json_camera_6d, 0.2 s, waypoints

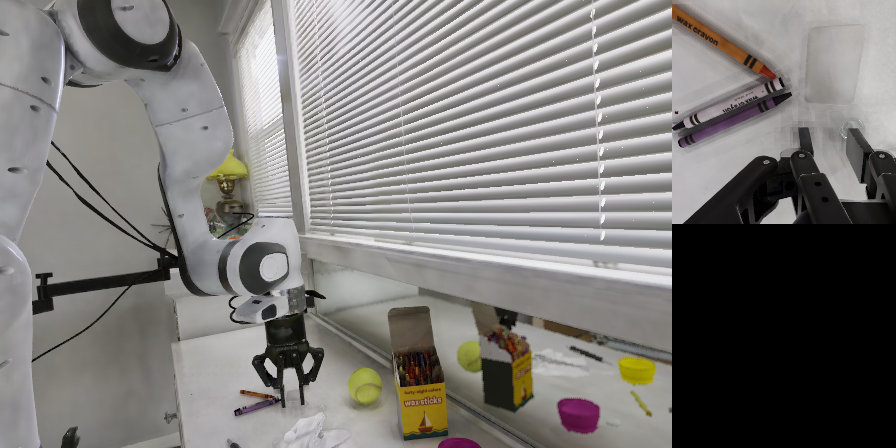R -82 332 844, 9 99 7, 99 -10 6, 32. Camera 391, -9 -99 -6
{"arm": {"position": [-0.082, 0.332, 0.844], "rotation": [-0.065, -0.062, 0.996, 0.994, -0.097, 0.059], "gripper": 0.032}}

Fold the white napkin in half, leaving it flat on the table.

{"arm": {"position": [-0.085, 0.339, 0.835], "rotation": [-0.064, -0.050, 0.997, 0.994, -0.095, 0.059], "gripper": 0.034}}
